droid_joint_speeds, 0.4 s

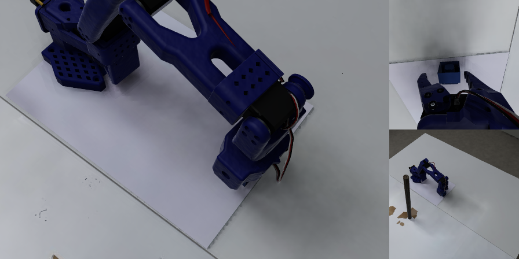R joints 2 27 -13 85 94, 216 -1 25, -14 0 -99, -3 -100 0, 55. Camera 321 -194 531, -30 34 -89, 74 67 0

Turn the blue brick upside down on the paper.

[0.00, 0.32, -0.40, 0.26, 0.01, 0.50]
